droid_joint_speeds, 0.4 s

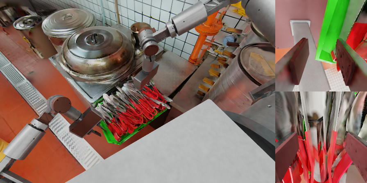R joints 8 69 -32 -94 88 59 53, 445 -299 137, 12 -2 -99, 34 -94 6, 56. L joints -118 -95 147 -76 -54 90 -65, 361 30 15, -41 -37 -83, 19 -93 32, 32. Torso joints 140. Base. Head -30 56. Camera 53 -30 764, 50 -28 -82, -49 -87 0

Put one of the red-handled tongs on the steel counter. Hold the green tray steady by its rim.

[-0.09, 0.03, -0.03, 0.07, -0.07, -0.06, 0.01, 0.42, 0.09, -0.07, -0.01, 0.07, 0.12, -0.03, 0.05, 0.70, 0.000, 0.000, 0.000, 0.000, 0.00, 0.00]
